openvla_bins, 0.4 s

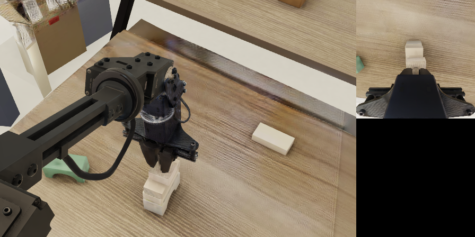R -23 52 587, 2 63 77, 91 31 -28, 8. Camera 591, 0 -63 -78

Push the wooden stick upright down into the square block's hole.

129 127 128 129 129 128 140
